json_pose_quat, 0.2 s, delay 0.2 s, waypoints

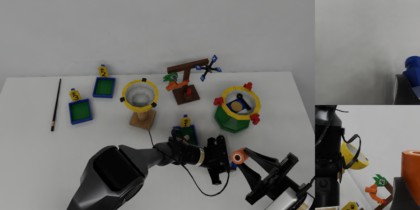R 185 -137 258, 71 70 7, 47 -55 70, 27. L 238 -178 32, -6 -85 -53, -100 6 3, 26. Camera 18 67 782, 52 -2 -86, -4 -100 0
{"right": {"position": [0.185, -0.137, 0.258], "rotation": [0.002, -0.486, -0.477, -0.732], "gripper": 0.027}, "left": {"position": [0.238, -0.178, 0.032], "rotation": [0.362, 0.605, -0.630, 0.326], "gripper": 0.026}}

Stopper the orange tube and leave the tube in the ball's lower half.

{"right": {"position": [0.242, -0.167, 0.249], "rotation": [0.148, -0.667, -0.247, -0.687], "gripper": 0.000}, "left": {"position": [0.242, -0.176, 0.040], "rotation": [0.353, 0.608, -0.628, 0.334], "gripper": 0.000}}
